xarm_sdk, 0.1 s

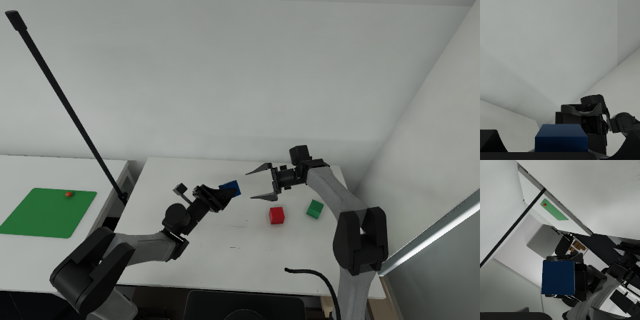R 371 -32 262, -6 95 -31, -74 -25 -62, 74. L 363 35 231, 79 -57 22, -50 -39 77, 45. Camera -85 -8 853, 69 2 -72, 5 -100 2
right.set_servo_cartesian([370.8, -32.3, 262.4, -116.7, 46.1, -16.4])
right.set_gripper_position(850)
left.set_servo_cartesian([362.8, 34.9, 231.1, 74.3, -36.6, 63.5])
left.set_gripper_position(522)

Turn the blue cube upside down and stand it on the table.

right.set_servo_cartesian([370.7, -24.1, 268.8, -116.9, 47.3, -10.5])
left.set_servo_cartesian([362.9, 35.2, 231.1, 74.3, -36.6, 63.5])
left.set_gripper_position(0)
